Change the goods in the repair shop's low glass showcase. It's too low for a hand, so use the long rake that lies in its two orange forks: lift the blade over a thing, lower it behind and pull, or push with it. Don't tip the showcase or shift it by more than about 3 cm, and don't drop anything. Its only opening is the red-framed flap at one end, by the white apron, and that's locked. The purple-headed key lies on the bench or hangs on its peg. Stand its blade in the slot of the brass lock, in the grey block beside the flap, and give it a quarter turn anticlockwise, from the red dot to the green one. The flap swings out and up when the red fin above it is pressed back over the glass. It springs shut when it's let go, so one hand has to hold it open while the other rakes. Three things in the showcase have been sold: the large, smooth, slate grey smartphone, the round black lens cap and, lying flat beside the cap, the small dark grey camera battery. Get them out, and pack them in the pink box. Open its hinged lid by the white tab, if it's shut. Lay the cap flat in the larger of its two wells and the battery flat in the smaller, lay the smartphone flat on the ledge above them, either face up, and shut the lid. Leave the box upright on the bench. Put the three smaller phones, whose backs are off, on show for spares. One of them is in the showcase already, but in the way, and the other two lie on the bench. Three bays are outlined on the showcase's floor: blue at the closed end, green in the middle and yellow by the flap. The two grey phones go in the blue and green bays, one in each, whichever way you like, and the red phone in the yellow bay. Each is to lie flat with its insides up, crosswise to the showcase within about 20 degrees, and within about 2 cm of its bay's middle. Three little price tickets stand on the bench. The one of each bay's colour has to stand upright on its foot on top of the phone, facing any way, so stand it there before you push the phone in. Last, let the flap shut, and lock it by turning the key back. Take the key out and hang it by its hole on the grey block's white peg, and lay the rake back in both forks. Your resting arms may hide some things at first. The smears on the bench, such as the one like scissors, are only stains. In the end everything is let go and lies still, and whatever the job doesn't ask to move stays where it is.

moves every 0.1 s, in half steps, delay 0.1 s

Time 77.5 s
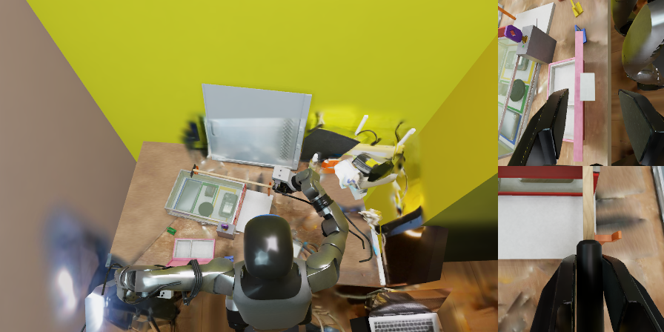C560 R516754377441579514525501597018e561725333 L435758299569565532497548412042e429698288

R520490487500500500490
R521490484
R530492483
R528490481500502500490
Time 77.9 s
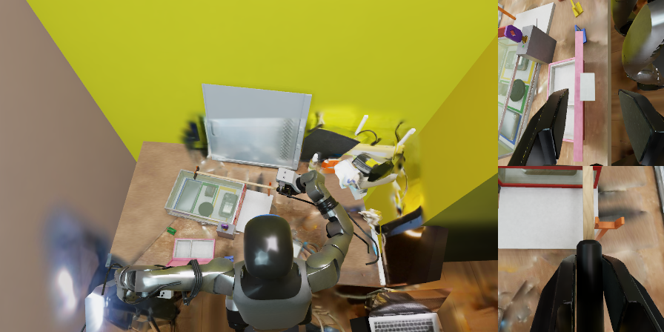C560 R520753375442580514525501597018e565725331 L435758299569565532497548412042e429698288

R528488481
R528488481
R530490483498502501490
R520490487
